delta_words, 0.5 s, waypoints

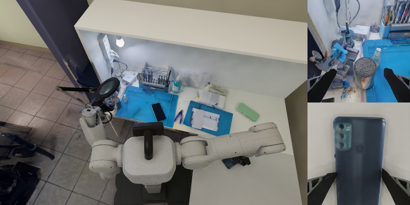R 529 1207 287, 0 100 0, -52 0 86, 76. L -342 1052 653, 20 57 80, 97 2 -26, 82. Camera 1215, -1 85 52, 100 2 0

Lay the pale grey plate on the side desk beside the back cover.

R left 5 up 25 away 5 tipaway 0 open 6
